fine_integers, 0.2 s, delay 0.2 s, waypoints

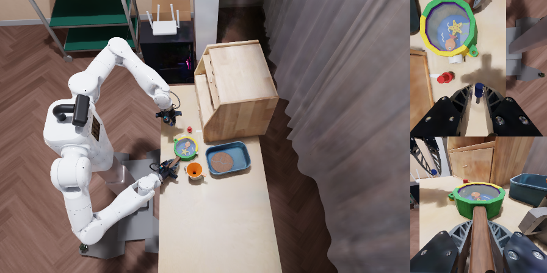R 366 -11 21, 57 71 -41, 78 -63 0, 24. L 355 211 86, 8 -14 -99, -99 5 -9, 16. Camera 472 -586 1431, 5 46 -89, 100 -9 1
36573,-1110,2129,-20834,-9959,-13398,2385,35508,21062,8615,21222,-22519,2512,1572

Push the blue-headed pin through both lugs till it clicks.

36528,-1222,1877,-20896,-9990,-13291,0,35706,18518,8800,21617,-18317,7653,0
